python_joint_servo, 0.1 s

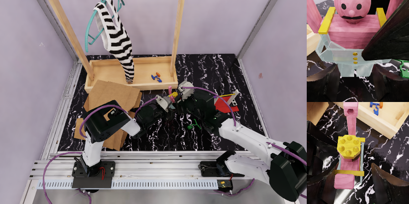R joints 34 65 33 7 -4 -7, 293 -100 157, 72 56 -41, 64 -77 7, 55. L joints -53 117 40 75 -1 0, 307 -87 94, 61 -79 -2, -79 -61 0, 54. Camera -118 7 853, 51 2 -86, 0 -100 -2
right.servo_j([0.585, 1.142, 0.582, 0.128, -0.062, -0.124])
right.gripper.move(0.055)
left.servo_j([-0.923, 2.035, 0.694, 1.316, -0.009, 0.000])
left.gripper.move(0.054)

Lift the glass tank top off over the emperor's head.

right.gripper.move(0.056)
left.gripper.move(0.014)
